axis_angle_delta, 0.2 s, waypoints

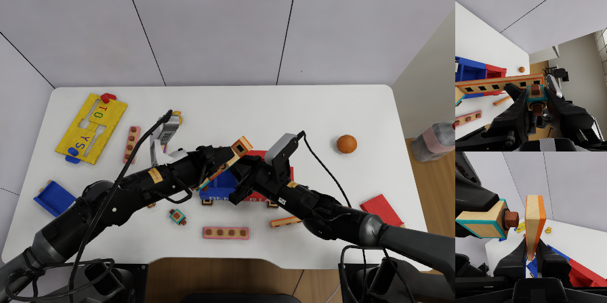R 249 22 264, 60 77 -19, 70 -63 -35, 15. L 227 37 335, 50 -77 -41, 3 -46 89, 31. Camera 12 8 854, 40 3 -92, 0 -100 -4

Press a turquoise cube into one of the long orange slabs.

right position: 0.0 0.0 0.0; rotation: 1.00 0.06 -0.07 0.3; gripper: 0.0
left position: 0.0 -0.4 0.3; rotation: 0.69 -0.51 -0.52 0.4; gripper: 0.0
